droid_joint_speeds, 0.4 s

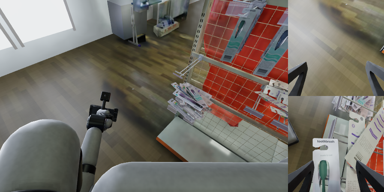R joints 44 74 60 -78 31 -23 -88, 338 -576 866, 47 47 -75, 85 -47 24, 61. L joints 18 16 2 -114 -3 45 -3, 538 271 693, 74 11 -66, -3 -98 -21, 89. Torso joints 707. Base. Camera 62 60 1305, 69 0 -72, 1 -100 0

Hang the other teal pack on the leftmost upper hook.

[0.02, 0.24, -0.04, 0.03, -0.14, 0.26, -0.18, 0.30, 0.00, 0.00, 0.00, 0.00, 0.00, 0.00, 0.00, 0.01, 0.000, 0.000, 0.000, 0.000]
